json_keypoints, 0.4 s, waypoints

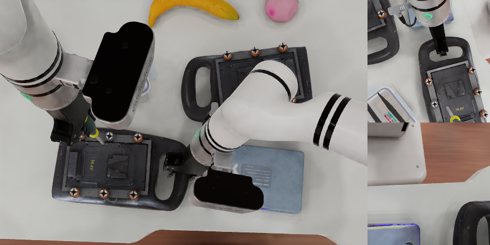R 258 65 43, -13 35 -93, 9 93 34, 34. L 291 182 259, -2 5 -100, -96 27 3, 19. Camera 139 9 800, 27 7 -96, 2 -100 -7
{"right": {"points": [274.0, 22.7, 154.0, 255.5, 39.8, 33.6, 260.5, 90.7, 52.4]}, "left": {"points": [293.4, 175.9, 378.5, 271.8, 187.3, 259.4, 309.8, 176.7, 258.0]}}

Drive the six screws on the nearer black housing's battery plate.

{"right": {"points": [274.1, 22.7, 154.0, 257.2, 55.9, 39.5, 259.1, 74.6, 46.4]}, "left": {"points": [244.7, 179.7, 366.8, 232.0, 185.3, 247.2, 251.9, 183.7, 246.7]}}
